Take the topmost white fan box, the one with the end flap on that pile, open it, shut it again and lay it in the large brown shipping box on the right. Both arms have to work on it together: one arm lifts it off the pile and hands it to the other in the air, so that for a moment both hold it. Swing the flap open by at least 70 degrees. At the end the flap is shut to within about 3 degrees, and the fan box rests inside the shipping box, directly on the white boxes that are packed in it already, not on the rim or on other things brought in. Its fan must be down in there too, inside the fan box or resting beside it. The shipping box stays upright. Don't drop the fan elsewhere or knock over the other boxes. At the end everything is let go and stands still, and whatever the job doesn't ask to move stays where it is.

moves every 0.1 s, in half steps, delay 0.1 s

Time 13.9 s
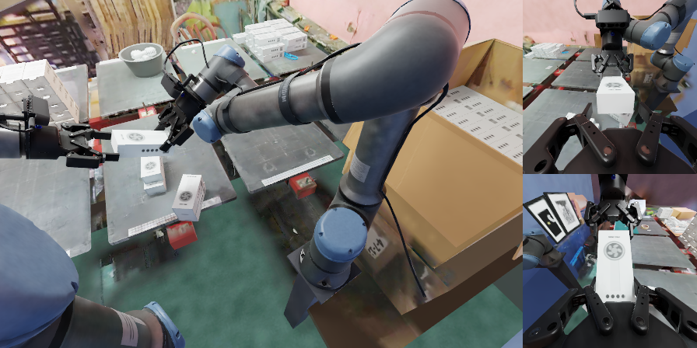C550 R426619376431556455445500584068 L408610364572552546554500416087

L498498499499500502469
L500498500500500500471
L500498500500500500486
L500498500500500500488
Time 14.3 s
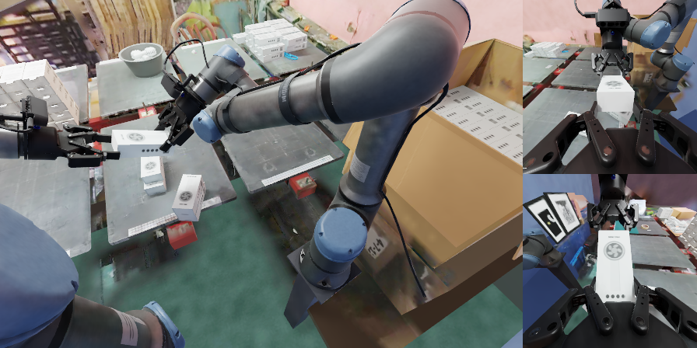C550 R426619376431556455445500584068 L408610364571552546554500416068

L500498500500500500488
L500498500500500500488
L500498500499500504490
L498498499495500507490
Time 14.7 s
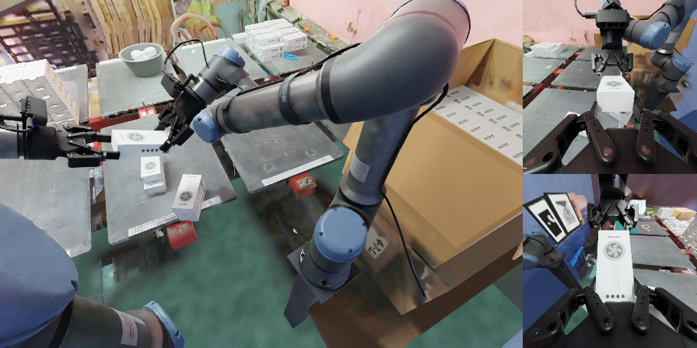C550 R426619376431556455445500584068 L408610364571553546554500416068

L494498498490500516490
L493496495485500522490
L489496494479500533490
L488494493478500537490
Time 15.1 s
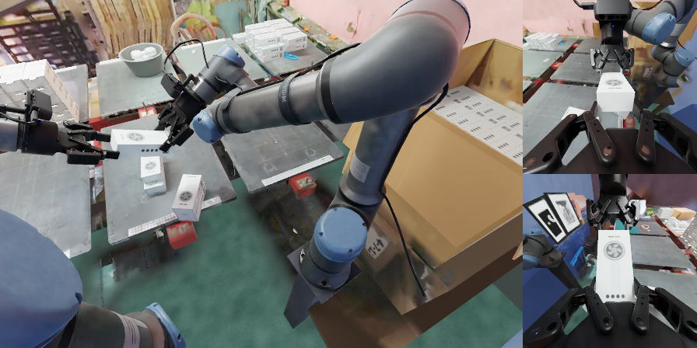C550 R426618376431556455445500584068 L407609363564565541554499416068

L486494493477500540490
L486492493477500540490
L486492493475500540490
L489490494475500540490
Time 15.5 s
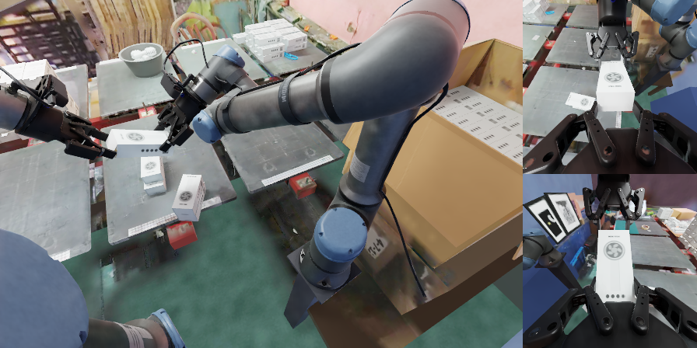C550 R426618376431556455445500584068 L405608362548582531554500416068

L491492497475500538490
L491490497475500540490
L491490497475500538490
L491490497475500540490
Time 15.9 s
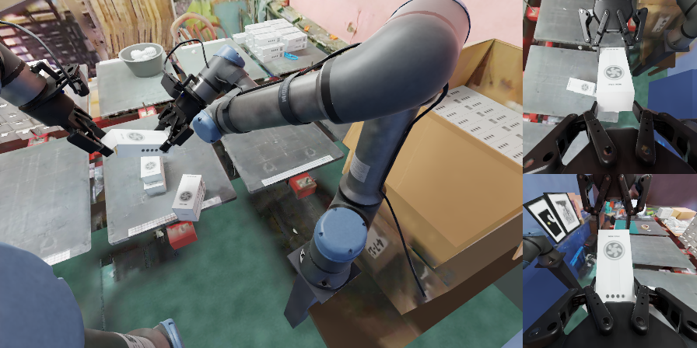C550 R426619376431556455445500584068 L403606361523596514554500416067

L492490497475500538490
L492488497475500540490
L494488498475500540490
L494488498475500540490
